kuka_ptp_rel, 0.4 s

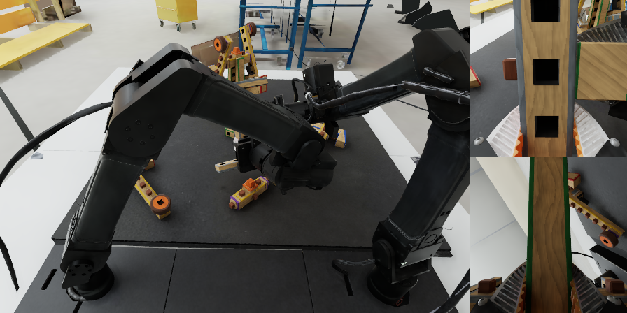R joints 22 96 52 7 -63 84, 327 -25 214, 10 96 -26, -49 -18 -85, 31. L joints -70 121 88 -75 -75 -109, 269 -9 197, 89 38 -26, 39 -92 0, 31. Camera -218 11 557, 77 0 -64, 1 -100 1

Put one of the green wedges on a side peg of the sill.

R: PTP_REL {A1 0.09, A2 0.26, A3 2.21, A4 -5.53, A5 0.02, A6 -4.18}
R: GRIP(19.1)
L: PTP_REL {A1 0.04, A2 -0.41, A3 -0.23, A4 0.75, A5 0.31, A6 1.20}
L: GRIP(19.4)
